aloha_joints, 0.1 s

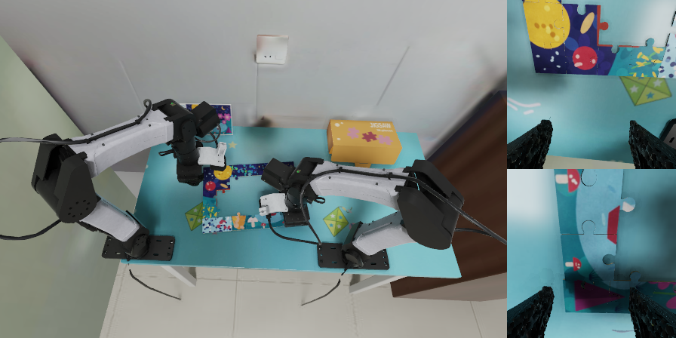R joints 59 80 43 -52 0 -40, 109 -131 32, 1 2 -100, 99 14 1, 65. L joints -38 85 66 -71 0 43, 195 158 109, -1 1 -100, -99 -14 1, 66. Camera -195 -25 826, 50 1 -87, 4 -100 1
[-0.669, 1.492, 1.160, -1.247, 0.001, 0.753, 0.70, 1.021, 1.389, 0.756, -0.916, 0.001, -0.702, 0.69]

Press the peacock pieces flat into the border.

[-0.669, 1.492, 1.160, -1.247, 0.001, 0.753, 0.70, 1.035, 1.404, 0.738, -0.867, 0.002, -0.680, 0.70]
